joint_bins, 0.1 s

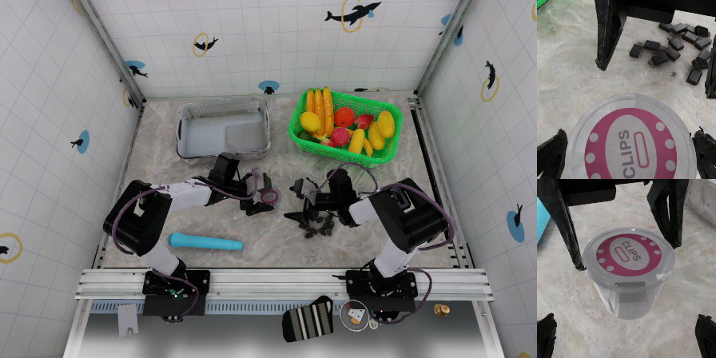R joints 28 96 23 39 -47 -25, 243 -45 64, 18 91 -38, 98 -20 -1, 92. L joints -31 94 42 2 42 38, 258 27 75, 8 -81 -58, -99 -11 1, 83. Camera -176 -29 971, 48 5 -87, 2 -100 -5

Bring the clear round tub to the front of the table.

133 136 131 135 132 131 255 128 128 128 128 128 128 189
